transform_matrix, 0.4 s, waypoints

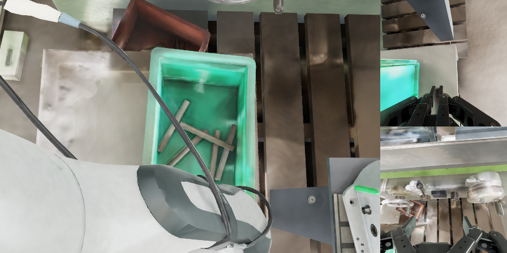R 346 -493 467, 49 2 -87, -4 -100 -4, 89. L -107 -85 70, 17 -15 -97, -98 6 -18, 12. Camera 1 -7 809, 18 -5 -98, 0 -100 5
right matrix: 0.869 -0.040 0.493 0.346 -0.057 -0.998 0.018 -0.493 0.491 -0.044 -0.870 0.467; gripper: 0.089
left matrix: -0.085 -0.982 0.172 -0.107 -0.987 0.059 -0.147 -0.085 0.134 -0.182 -0.974 0.070; gripper: 0.012

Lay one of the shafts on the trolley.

left matrix: -0.073 -0.987 0.146 -0.110 -0.988 0.052 -0.147 -0.086 0.137 -0.155 -0.978 0.049; gripper: 0.000
